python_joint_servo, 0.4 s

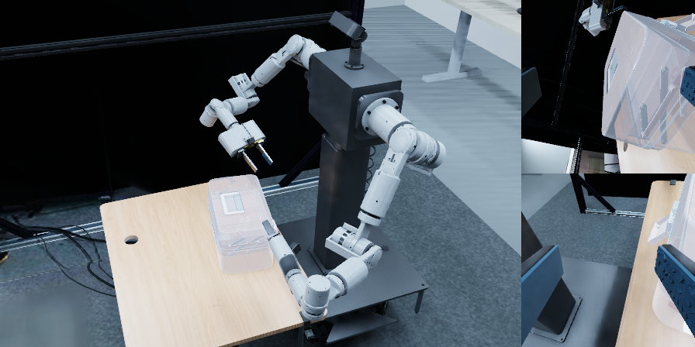R joints -58 62 55 -93 103 83 -66, 296 -85 182, -29 86 -42, 96 28 -8, 60. L joints -121 -75 68 -63 -93 118 155, 421 334 213, -2 -100 -3, -30 4 -95, 93. Camera 869 1474 1279, -28 -78 -56, -94 34 0
right.servo_j([-1.009, 1.080, 0.952, -1.626, 1.794, 1.444, -1.147])
right.gripper.move(0.060)
left.servo_j([-2.104, -1.306, 1.184, -1.104, -1.617, 2.056, 2.711])
left.gripper.move(0.093)

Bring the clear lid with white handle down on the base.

finish()
